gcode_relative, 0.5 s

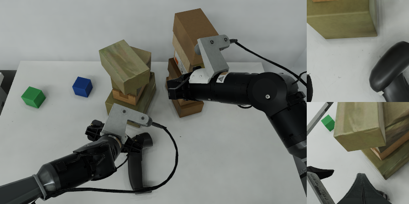R 320 -68 334, 49 63 -60, 54 -76 -36, 0. L 291 65 151, 62 -7 -78, -31 -94 -16, 93. Camera -19 -9 779, 55 -3 -83, -1 -100 3

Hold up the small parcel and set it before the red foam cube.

T2 G91 G1 X21.6 Y19.0 Z30.7 A7.3 B-8.5 C-16.2 S93.4
